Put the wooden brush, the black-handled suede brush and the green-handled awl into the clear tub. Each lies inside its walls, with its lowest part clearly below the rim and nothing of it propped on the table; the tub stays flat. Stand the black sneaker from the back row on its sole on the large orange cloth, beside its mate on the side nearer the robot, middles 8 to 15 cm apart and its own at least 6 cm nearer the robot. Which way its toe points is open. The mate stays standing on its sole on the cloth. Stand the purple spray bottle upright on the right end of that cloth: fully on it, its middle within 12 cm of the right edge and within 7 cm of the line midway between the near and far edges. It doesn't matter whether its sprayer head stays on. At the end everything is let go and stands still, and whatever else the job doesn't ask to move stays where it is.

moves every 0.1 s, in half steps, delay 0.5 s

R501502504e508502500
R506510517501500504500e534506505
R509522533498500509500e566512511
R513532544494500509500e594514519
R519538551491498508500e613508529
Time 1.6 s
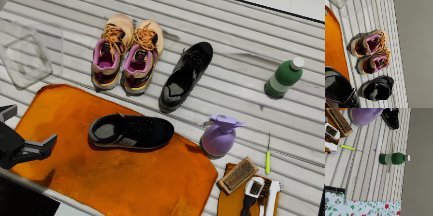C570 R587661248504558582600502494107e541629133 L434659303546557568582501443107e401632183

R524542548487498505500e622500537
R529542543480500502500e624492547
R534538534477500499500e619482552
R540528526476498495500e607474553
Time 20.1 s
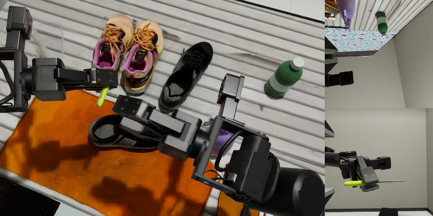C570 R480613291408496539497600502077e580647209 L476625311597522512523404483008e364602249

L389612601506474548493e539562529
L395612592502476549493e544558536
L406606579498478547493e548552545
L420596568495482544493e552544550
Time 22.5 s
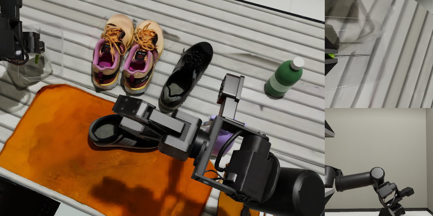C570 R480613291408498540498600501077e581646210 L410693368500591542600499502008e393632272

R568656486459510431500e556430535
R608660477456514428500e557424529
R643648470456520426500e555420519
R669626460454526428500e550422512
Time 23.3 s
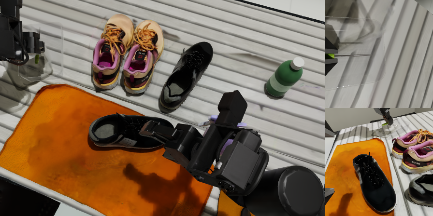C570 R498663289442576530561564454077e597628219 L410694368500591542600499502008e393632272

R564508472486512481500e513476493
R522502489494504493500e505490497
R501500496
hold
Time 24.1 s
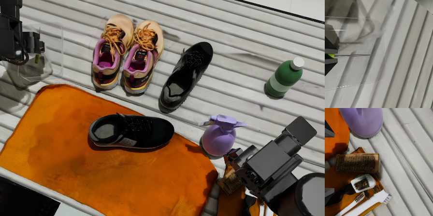C570 R546683273501600500561499421077e608609219 L410694368500591542600499502008e393632272

R498524500500500502485 L500518500
R500530498500500500489 L502524500
R498520498e499490515 L502516498
R498520498e497486517 L502512498
R503522503 L502512500
R500530500 L502516498
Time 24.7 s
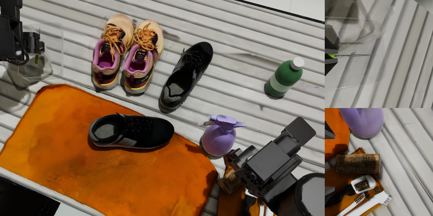C570 R546685273500600500561500421069e608609219 L409694369500591542600500502008e393632272

R498530500 L502514500
R498530498 L502514498
R500528500e495500513 L502512498
R500518498e497494513 L502508498
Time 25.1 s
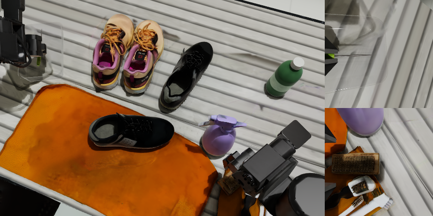C570 R546689273500600500561500421062e607609221 L410697369500591542600500502008e393633272

R500514502 L502508498
R498518502 L500510498
R500520500 L500510498
R500518498 L500508498
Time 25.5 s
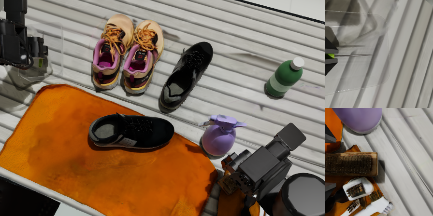C570 R546695273500600500561500421062e606610222 L410700369500591542600500502008e394633272

R498516500 L502506498
R498516500 L502506498
R500514500 L500508498
R500514498 L500508498
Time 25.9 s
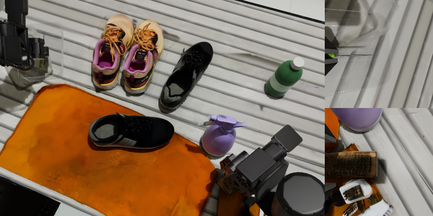C570 R546699274500600500561500421062e606610224 L410701369500591542600500502008e394633272

R498512498 L502506498
R498512498e496498509 L502504498
R498510500e496498509 L500504500
R500508502 L500506498
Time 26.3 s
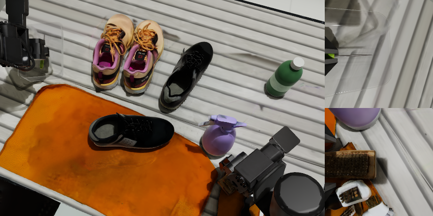C570 R546702274500600500561500421062e605611224 L410702369500591542600500502008e394633272

R500510502 L500508500
R500510500 L502508500
R498510500 L502508498
R498510500 L500506500
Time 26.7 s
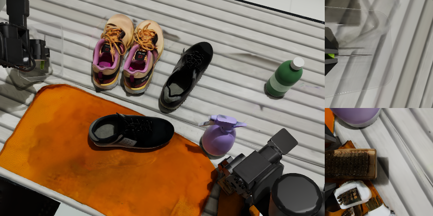C570 R545704273500600500561500421062e605612225 L410703369500591542600500502008e394634272

R498512498 L500508500
R498512498 L500510498
R498508498 L502506500
hold
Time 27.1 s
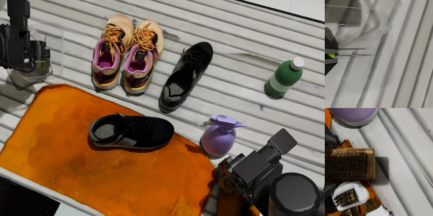C570 R546705274500600500561500421062e604612225 L410704369500591542600500502008e394634272

hold
hold
hold
hold
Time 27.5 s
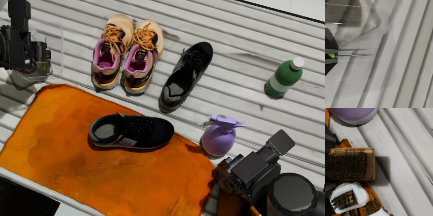C570 R546707273500600500561500421062e604613225 L410705369500591542600500502008e395634272

R500500500500500500460 L500500500500500500514
R500500500500500500460 L500500500500500500510
R500500500500500500460 L500500500500500500507
R500500500500500500460
R500500500500500500460
R500500500500500500460
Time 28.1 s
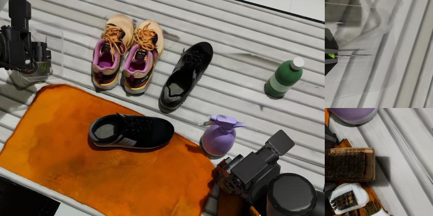C570 R545707273500600500561500421057e604613225 L410705369500591542600499502009e395634272

R500492500 L500488500
R500482500 L500476500
R502476502 L498468502
R503474505 L498468502
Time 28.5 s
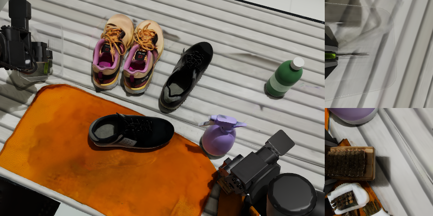C570 R545708273500600500561500421046e604613225 L410705369500591542600499502017e395634272

R503484503 L498480500
R499486494 L498484502502500500530
R496484482 L498486500500500500530
R495482478 L498482500500500500520
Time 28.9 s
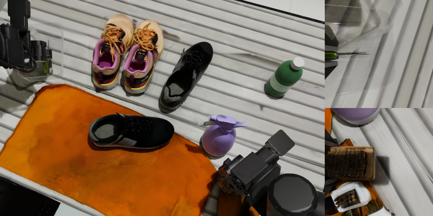C570 R545705273500600500562500421046e604612225 L410702368500591541600499502017e394634272

R495482478 L498480502502500500506
R495480478 L499478504
R495482478 L498484500
R497486484 L500488500
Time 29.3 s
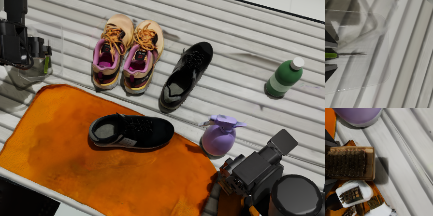C570 R545703272500600500561500421046e605611224 L410699368500591542600499501034e394633272

R497492484 L500490500500500502540
R498494482 L500490500500500500540
R497496478e504490501 L500490502500500500540e490488502
R495498478e503490503 L501490504500500500530e490488502
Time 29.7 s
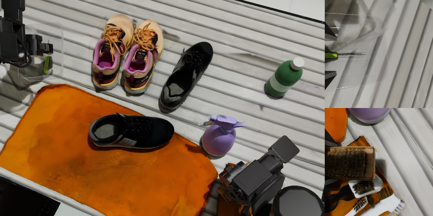C570 R544699267500600500561500421046e606611222 L410696368500591542600499501047e393633272

R497496484 L496494501500500502518
R495496487 L498494500500500500508
R498496488 L500494500
R499498486 L500492502
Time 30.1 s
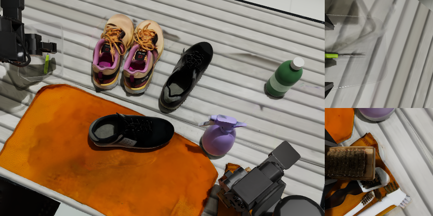C570 R543698264500600500561500421046e607610221 L410695368500591542600500501083e393632272

R499498488 L498492502
R499498488 L498492502
R498498490 L498492502
R498498490 L500492502
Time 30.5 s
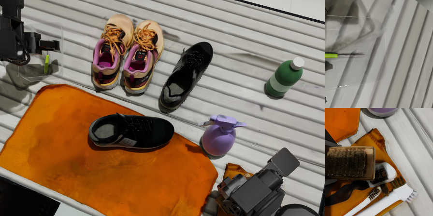C570 R542697261500600500561500421046e607609221 L410694368499591542600500501107e392631272

R500498490e501492506 L500492502
R500498490e501490506 L500492502e490490500
R498496492 L500492502e490490500
R496496493 L496496501
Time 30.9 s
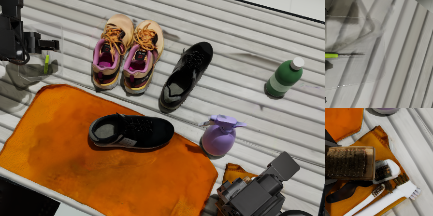C570 R541697258500600500561500421046e608609220 L410694368500591541600500501107e392631272

R496498493 L500496502
R498498490 L502494502
R498498488 L502494500
R500498492
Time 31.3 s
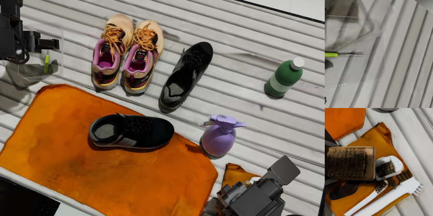C570 R541697256500600500561500421046e608608220 L410693368500591542600499502107e391630273

hold
hold
hold
hold
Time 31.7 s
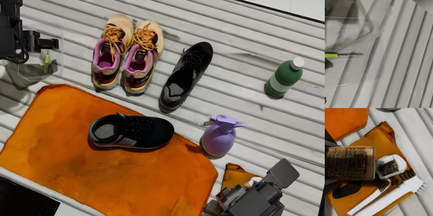C570 R540697255500600500561500421046e608609220 L410692369500591542600500501107e391630273

hold
hold
R491498508503500503490e498502502
R465492528511494512490e495508503
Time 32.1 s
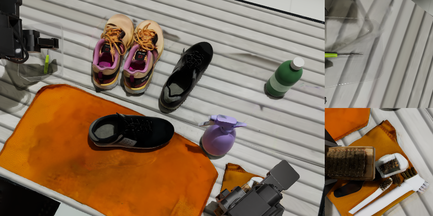C570 R540696254500600500561500421046e608609220 L410691369500591542600500501107e391630273

R430480554519488524490e491516506
R397464575530484535490e489522506
R375440588536480545490e487526507
R358414591542478554490e484530503
R356386592545480560490e482534502
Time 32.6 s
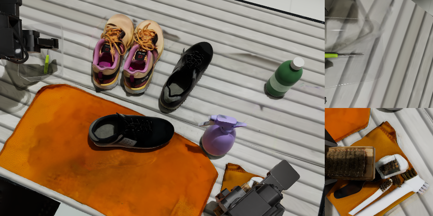C570 R539696255498600502562503421046e608609220 L410692368500591542600500501107e390629273

R360360581546480564490e482538500
R376338569547480566490e481538498
R401328554546482564490e480536494
R428324538544484562490e482534492
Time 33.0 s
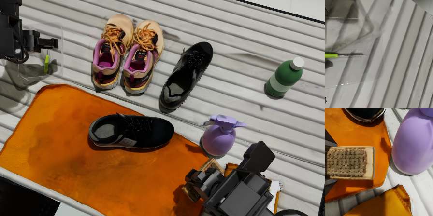C570 R516686271468592523565539435046e606613221 L410692368500591542600500501107e390629273

R454332524539486557490e484532491
R476348513533490550490e484528491
R493374506525492542490e488524490
R502408500519494531490e490518492
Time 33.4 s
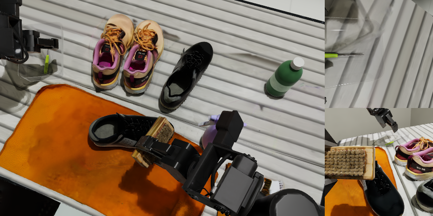C570 R488656287427555541544583466046e602620221 L410692368500591542600500501107e390629273

R504446501512498518490e495510495
R502478502504500507490e498504498
R500494502
hold
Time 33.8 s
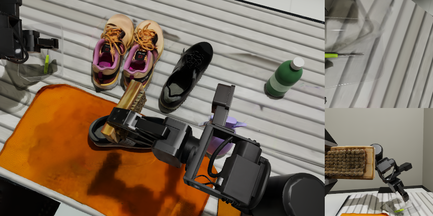C570 R478622291410510541509599494046e599626219 L410692368500591542600500501107e390629273

hold
hold
hold
hold
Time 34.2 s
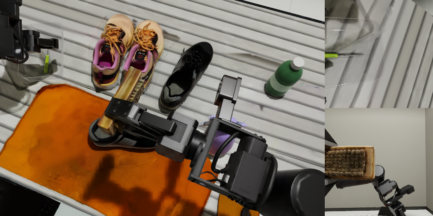C570 R479613291408497540498600501046e598628218 L410692368500591542600500501107e390629272

L502500500502500498500e497500497
L509496494502502491500e490500490
L521490485502502481500e481498479
L530480479505504474500e471496469
L538470469506506468500e465494458
L549456461506508462500e459488451
L556440455507510458500e454480448
L566426445507512456500e452472447
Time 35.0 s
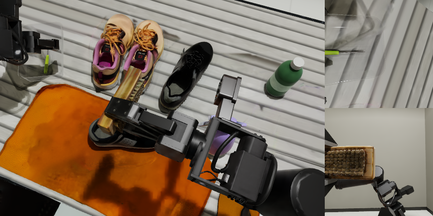C570 R479613291409497540497600501046e598628218 L412691367505590543600495501107e389629271

L577410437505514454500e452464449
L589400426502518453500e456456454
L597392416500522451500e459450460
L604388404496524452500e462444467
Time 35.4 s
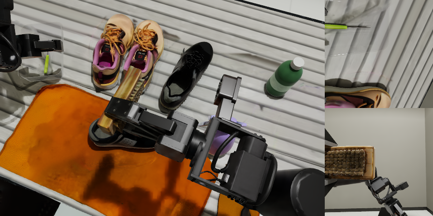C570 R479613291408497540497600501046e598628218 L423683361530584545595469495107e382627263

L607386398492524453500e468442474
L606388392488524453500e474442483
L602394391484522454500e480444492
L594402392481522457500e484448499
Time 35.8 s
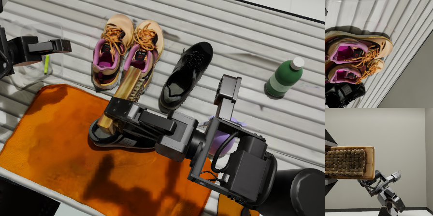C570 R479613291408497540497600501046e598628218 L441662347564565542575436483107e372619253

L583412399478520462500e489454506
L571422411476518466500e494462511
L557436422477516470500e497470513
L542450440481510476500e498476511
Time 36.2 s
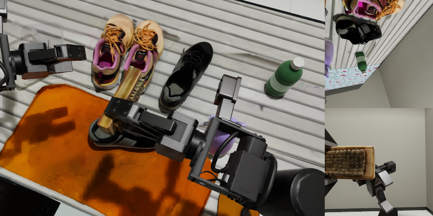C570 R479613291408497540497600501046e598628218 L464637326589538525543412478107e366608249

L530464457485506485500e500482508
L517480474490506492500e499490506
L506492491e501498504
hold
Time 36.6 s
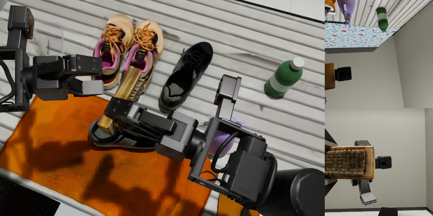C570 R479613291408497540497600501046e598628218 L480619307599513508514401490107e364599250

L500498502
hold
L500498502
hold
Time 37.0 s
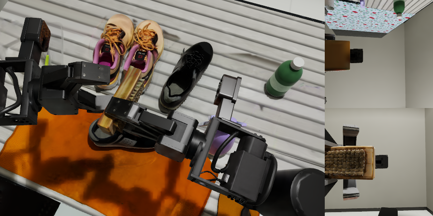C570 R479613291408497540497600501046e598628218 L486613299600504502504400499107e364596251

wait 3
L500498500500500500460
L500498500500500500460
L500500500500500500460
L500500500500500500460
L500500500500500500460
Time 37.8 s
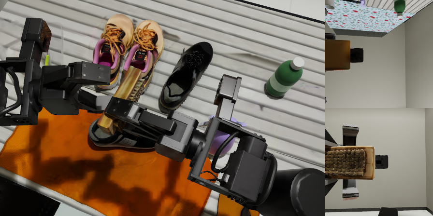C570 R479613291408497540497600501046e598628218 L486612299600503502503400499107e364596252

L500500500500500500460
L500498500502500500460
L500498500502500500460
L500500500500500500460
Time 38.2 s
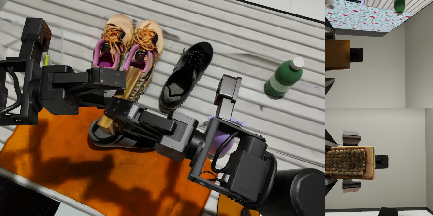C570 R479613291408497540497600501046e598628218 L486612299600503502503400499060e364596252

hold
hold
hold
hold
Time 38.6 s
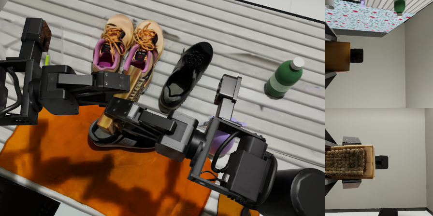C570 R479612291409497540497600501046e598628218 L486613299600503502503400499046e364596252

R500502498500500500540
R500502498500500500540
R500500500500500500540
R500496502502500500537
R500496500502500500524
R500498500502500500513
hold
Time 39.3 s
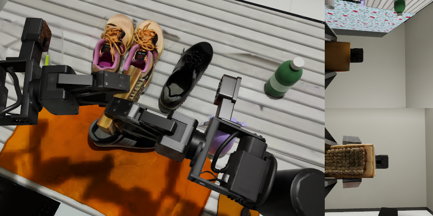C570 R479613291408497540497600501069e598628218 L486612299600503502503400499046e364596252

hold
hold
hold
hold
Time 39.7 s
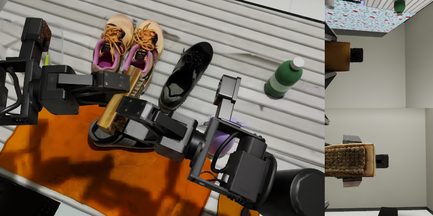C570 R479613291408497540497600501105e598628218 L486612299600503502503400499046e364596252

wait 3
L497502505502498502490e500502498
L489514515508496507490e499506494
L476530532515496513490e501514494
L462546551521492520490e503520493
L447558570526488525490e502526491
L434570583527486531490e505534493
L421582599526482537490e509542496
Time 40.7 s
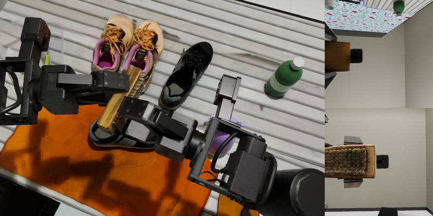C570 R479613291408497540497600502106e598628218 L486613300600504503505400498046e364597251

L409592609525480542490e513546501
L397600614524478546490e518550506
L388604616518476547490e523554513
L381606613512476549490e529556522
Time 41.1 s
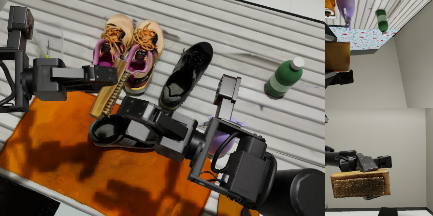C570 R479613291408497540497600502106e598628218 L477624311597520511522404482046e364601249

L380608607508476549490e533554532
L386604598504476548490e538550537
L393598584500478549490e542544544
L403586572497482546490e543536548
